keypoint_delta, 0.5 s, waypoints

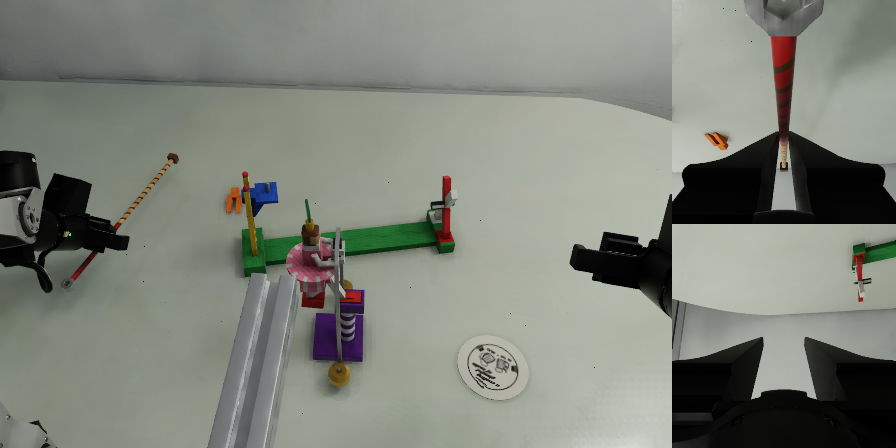R 320 441 357, 19 58 79, -97 0 23, 40. L -362 640 556, 19 75 63, -96 0 29, 8. Camera 708, 0 75 67, 100 0 0

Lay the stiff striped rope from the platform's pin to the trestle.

R500500500504500499496500501 L650410589578507456551508442
